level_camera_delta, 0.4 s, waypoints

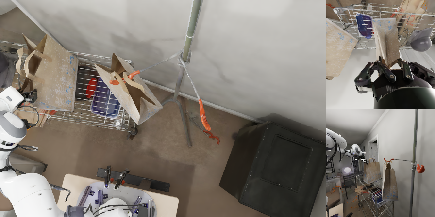R -587 1093 233, 3 87 50, -99 -2 10, 57. Camera 1469, 0 99 14, 100 0 0

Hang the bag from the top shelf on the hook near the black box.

R519489415497546498459
